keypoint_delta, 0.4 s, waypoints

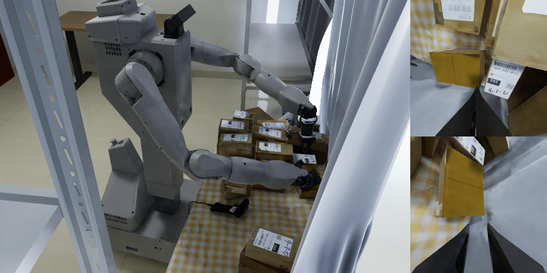R 512 1087 1212, 55 61 56, 74 -67 1, 32. L 512 1061 1417, 1 96 -27, -1 27 96, 0. Base. Camera 1225, 0 56 83, 100 0 0

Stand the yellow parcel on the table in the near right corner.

R503500495496503500502497501 L503500504501501500501501500 B500500500
